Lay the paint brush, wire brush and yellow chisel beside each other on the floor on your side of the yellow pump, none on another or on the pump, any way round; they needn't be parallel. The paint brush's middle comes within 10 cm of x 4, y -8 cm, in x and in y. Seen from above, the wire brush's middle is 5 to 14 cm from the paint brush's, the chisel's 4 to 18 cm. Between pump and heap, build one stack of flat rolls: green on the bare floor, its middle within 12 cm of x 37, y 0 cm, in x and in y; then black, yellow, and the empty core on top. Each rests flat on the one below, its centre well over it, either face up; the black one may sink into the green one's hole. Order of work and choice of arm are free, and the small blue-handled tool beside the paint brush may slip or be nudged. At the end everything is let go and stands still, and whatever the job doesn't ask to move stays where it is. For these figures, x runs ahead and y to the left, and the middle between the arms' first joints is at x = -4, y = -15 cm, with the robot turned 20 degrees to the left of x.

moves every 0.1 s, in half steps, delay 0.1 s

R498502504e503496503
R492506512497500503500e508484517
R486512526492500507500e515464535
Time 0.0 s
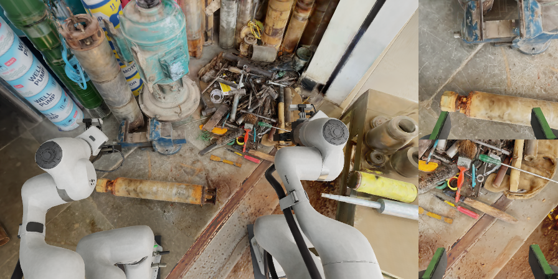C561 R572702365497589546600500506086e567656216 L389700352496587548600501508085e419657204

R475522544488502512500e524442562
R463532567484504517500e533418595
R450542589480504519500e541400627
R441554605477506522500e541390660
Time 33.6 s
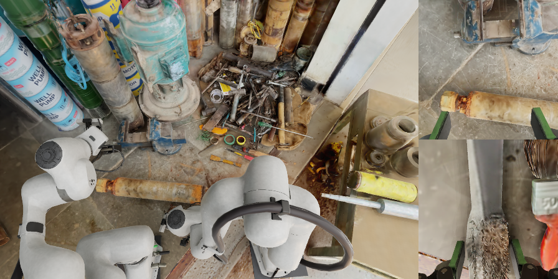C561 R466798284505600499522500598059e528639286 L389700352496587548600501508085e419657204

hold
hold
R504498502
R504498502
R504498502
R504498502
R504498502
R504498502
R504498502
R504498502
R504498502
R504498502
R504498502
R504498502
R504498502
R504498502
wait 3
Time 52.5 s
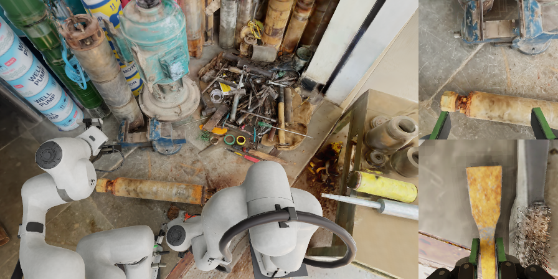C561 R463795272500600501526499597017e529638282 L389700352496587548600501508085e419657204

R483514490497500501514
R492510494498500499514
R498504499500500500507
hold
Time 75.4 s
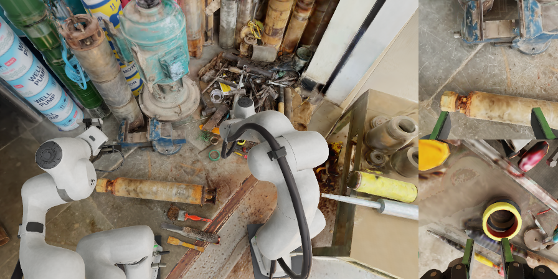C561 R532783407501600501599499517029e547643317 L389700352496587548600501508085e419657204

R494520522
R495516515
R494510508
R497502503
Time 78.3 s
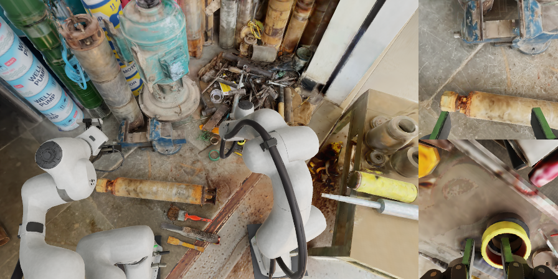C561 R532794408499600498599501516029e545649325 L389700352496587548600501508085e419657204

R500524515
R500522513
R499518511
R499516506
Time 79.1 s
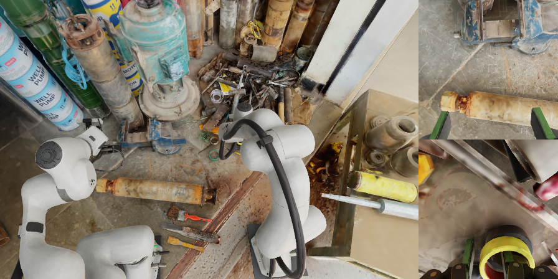C561 R532798410500600500599500517029e544652328 L389700352496587548600501508085e419657204

R501490498
R502492496
R503494495
R501494494
R501494494
R501494494
R501494494498500499472
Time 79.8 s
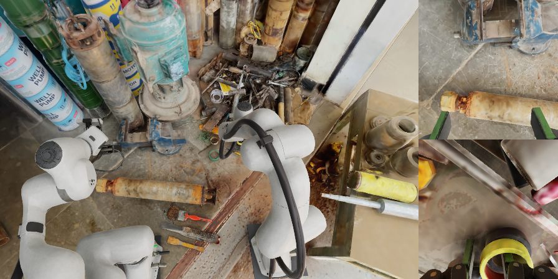C561 R532797411500600500599500516029e544652328 L389700352496587548600501508085e419657204

R501494494498500499472
R501494494498500499473
R501496494498500499488
R502496496501500498491
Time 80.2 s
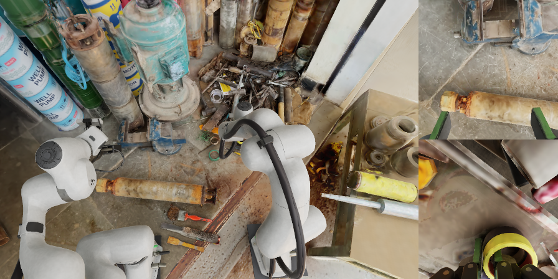C561 R532797411500600500599501516010e544651327 L389700352496587548600501508085e419657204

R502498496501500498491
R502500496501500498491
R502500496
hold
hold
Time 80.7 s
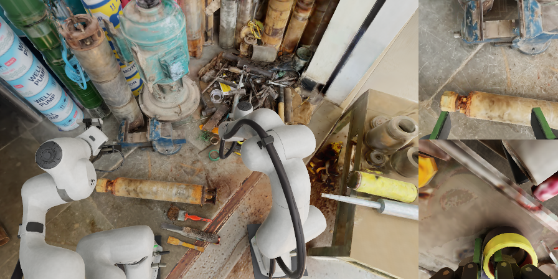C561 R532797410499600500599501516010e544651327 L389700352496587548600501508085e419657204

hold
R500466500
R500434500
R478424485
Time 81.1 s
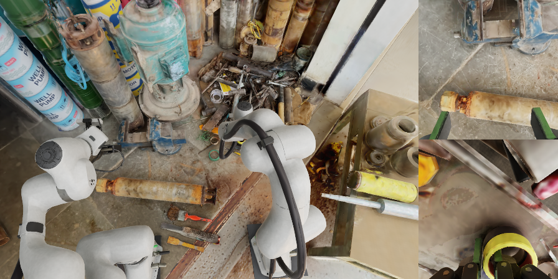C561 R532794411500600500599500517010e544649325 L389700352496587548600501508085e419657204

R454426470
R443442461
R431468453
R429488449
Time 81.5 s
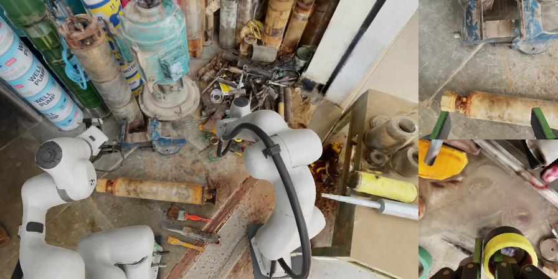C561 R524784406499600501599501517010e544645318 L389700352496587548600501508085e419657204

R428500451
R425504452
R422502455
R420500459
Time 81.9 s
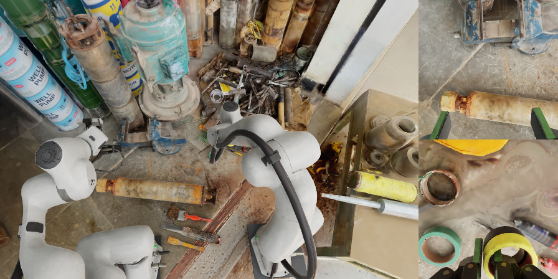C561 R512784398500600499599500517010e541643314 L389700352496587548600501508085e419657204

R417498460
R421498461
R429498467
R444500474
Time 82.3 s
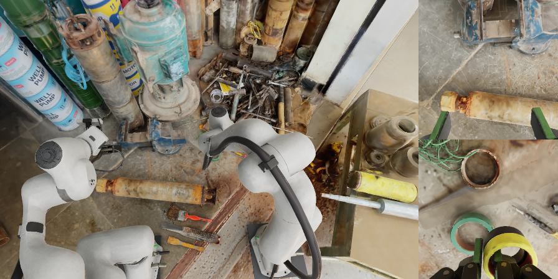C561 R499784391500600499599500517010e538643312 L389700352496587548600501508085e419657204

R458510485
R470520493
R477526498
R479530502
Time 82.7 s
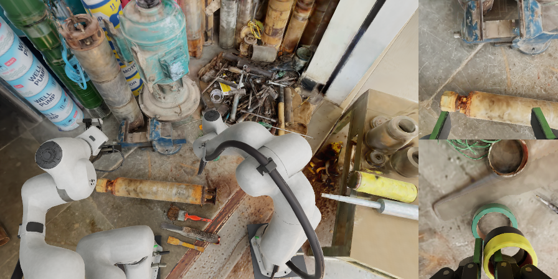C561 R495785387500600499599500517010e537643310 L389700352496587548600501508085e419657204

R482532505
R485534509
R485538513
R487540514
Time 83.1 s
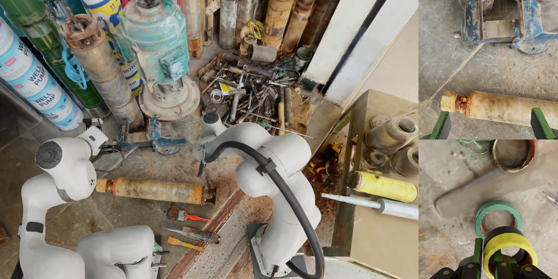C561 R494786386500600499599500517010e536643311 L389700352496587548600501508085e419657204

R486540516
R486536516
R486532516
R486528516
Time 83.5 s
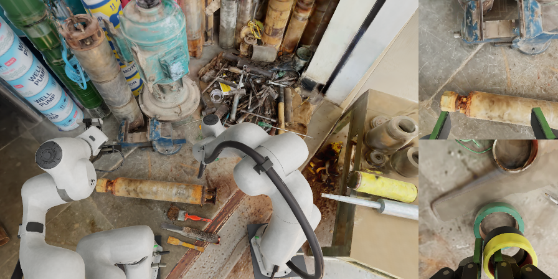C561 R494789386501600499598499517010e535644311 L389700352496587548600501508085e419657204

R486524516
R486522516
R484522515
R484522515
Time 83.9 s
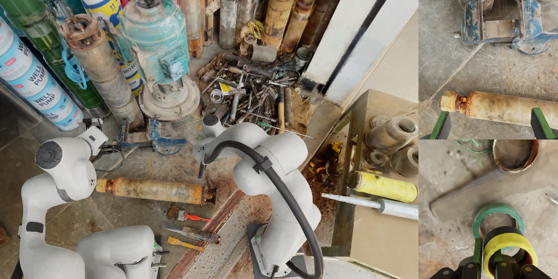C561 R494789386501600500599499517010e535644312 L389700352496587548600501508085e419657204

R486520516
R491516516
R493508515
R498502510
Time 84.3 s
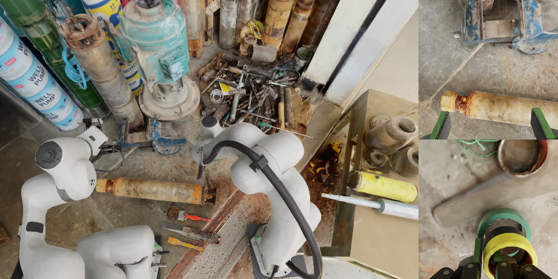C561 R492792387501600500599499517010e533646314 L389700352496587548600501508085e419657204

R500496504
R500494500
R502494496
R501496494
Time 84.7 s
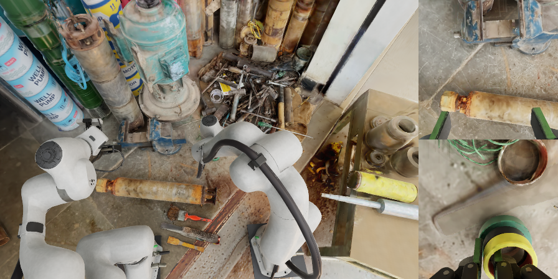C561 R492792388500600501599500516010e533647315 L389700352496587548600501508085e419657204

R501496494
R503496495
R503496495
R503496495
R503496495
R503496495
R503496495498500499520
R503496495498500499520
R502496496500500500520
R502494496500500500509
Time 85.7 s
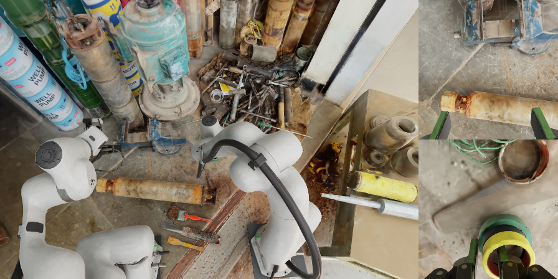C561 R492792388501600500599499516030e533647315 L390700352496587548600501508085e419657204

R501494498
R502496496
R502498496
hold
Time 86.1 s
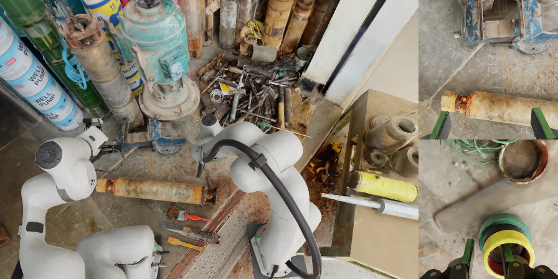C561 R492792388500600500599500516029e533646314 L390700352496587548600501508085e419657204

hold
hold
hold
R500484500
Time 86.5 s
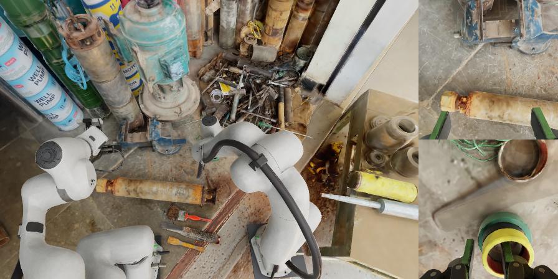C561 R492792387500600500599500516029e534646314 L390700352496587548600501508085e419657204

R500466500
R505436503
R510410507
R522430534
R532460559
